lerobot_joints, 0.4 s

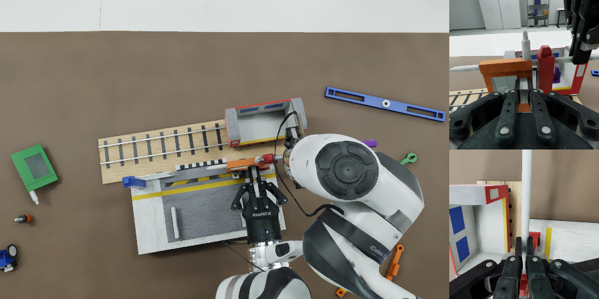R joints 131 -27 -95 -112 -38 117 132, 546 -142 177, 18 -3 -98, -97 -17 -18, 7. L joints -32 23 -35 -117 105 106 -131, 512 -63 138, 96 12 -25, 10 -99 -7, 14. Camera 454 15 873, 15 -1 -99, 0 -100 1
{"right_j1.pos": 131.0, "right_j2.pos": -27.3, "right_j3.pos": -94.9, "right_j4.pos": -112.4, "right_j5.pos": -38.2, "right_j6.pos": 116.6, "right_j7.pos": 132.3, "right_grip.pos": 8, "left_j1.pos": -31.8, "left_j2.pos": 23.4, "left_j3.pos": -35.0, "left_j4.pos": -116.9, "left_j5.pos": 104.9, "left_j6.pos": 106.4, "left_j7.pos": -130.6, "left_grip.pos": 16}

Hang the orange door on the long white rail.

{"right_j1.pos": 131.4, "right_j2.pos": -26.9, "right_j3.pos": -94.8, "right_j4.pos": -112.0, "right_j5.pos": -38.0, "right_j6.pos": 116.5, "right_j7.pos": 132.8, "right_grip.pos": 0, "left_j1.pos": -31.7, "left_j2.pos": 23.3, "left_j3.pos": -34.9, "left_j4.pos": -116.9, "left_j5.pos": 104.9, "left_j6.pos": 106.6, "left_j7.pos": -130.3, "left_grip.pos": 0}
